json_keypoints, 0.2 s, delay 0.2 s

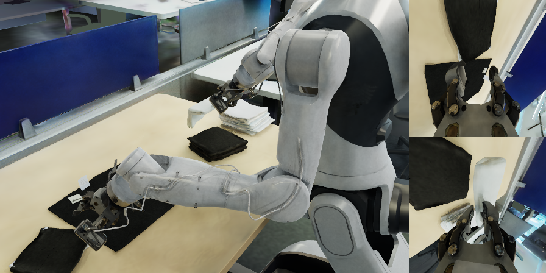R 463 -120 170, 66 0 -75, 75 0 66, 16. L 437 536 93, 66 27 -70, 65 27 71, 50. Camera -241 953 740, 51 -71 -48, -82 -58 -1
{"right": {"points": [384.5, -119.2, 260.5, 449.8, -119.8, 158.2, 477.0, -119.8, 182.0]}, "left": {"points": [358.1, 504.1, 177.9, 459.9, 545.3, 118.2, 414.4, 526.5, 68.6]}}

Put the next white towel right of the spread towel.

{"right": {"points": [402.2, -67.8, 254.7, 471.0, -67.6, 155.9, 486.4, -67.5, 168.7]}, "left": {"points": [358.3, 504.0, 178.0, 460.2, 545.3, 118.4, 414.4, 526.5, 68.6]}}
